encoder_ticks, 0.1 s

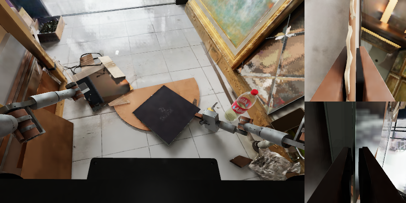R joints -71 62 36 -36 -2 -35 -52, 606 -303 49, 60 66 -46, 31 33 89, 6. L joints -118 -73 138 -33 -4 40 -90, 765 544 83, 41 30 -86, 62 -78 2, 2. Torso joints 22. Base. Camera 154 -2 962, 53 1 -85, 1 -100 -1
1237,2758,2463,1643,2028,1646,1453,6,704,1220,3613,1668,2005,2506,1028,2,22,0,0,2048

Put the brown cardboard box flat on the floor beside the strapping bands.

1237,2758,2463,1644,2028,1645,1452,0,742,1241,3610,1578,2024,2558,986,0,22,0,0,2048
